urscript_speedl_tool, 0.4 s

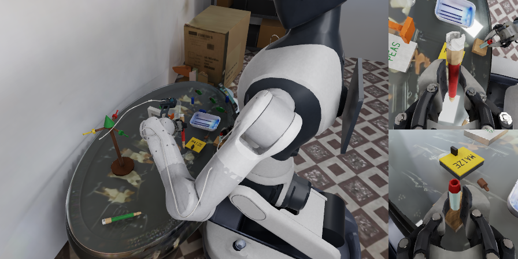R 145 903 895, -93 22 -28, -29 0 96, 14. L -56 743 810, 33 58 74, 94 -29 -19, 15. Camera 958, 0 69 72, 100 0 0

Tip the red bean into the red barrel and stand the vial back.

speedl(in_tool([-0.004, -0.001, 0.000, 0.01, -0.01, 0.02]), a=5) # right
rq_move(179) # right
speedl(in_tool([0.000, 0.000, 0.000, 0.00, 0.00, 0.00]), a=5) # left
rq_move(255) # left
